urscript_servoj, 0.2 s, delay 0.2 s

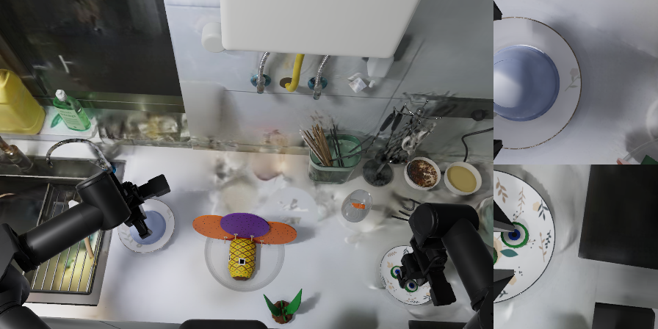R joints -94 -71 105 -79 75 -89 14, 305 -504 78, -24 -9 -97, -16 99 -5, 39. L joints -81 58 -87 -108 44 73 -37, 447 274 81, 7 -12 -99, -87 -50 0, 107. Camera 52 -26 1252, 45 0 -89, 5 -100 2
servoj([-1.6416, -1.2315, 1.8377, -1.3861, 1.3083, -1.5576, 0.2508]) # right
rq_move(161) # right
servoj([-1.4137, 1.0116, -1.5208, -1.8811, 0.7647, 1.2731, -0.6384]) # left
rq_move(0) # left

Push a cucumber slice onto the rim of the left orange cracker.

servoj([-1.7331, -1.1525, 2.0113, -1.2676, 1.4104, -1.5600, 0.0317]) # right
rq_move(158) # right
servoj([-1.4606, 1.0120, -1.5754, -1.8711, 0.8106, 1.2519, -0.6081]) # left
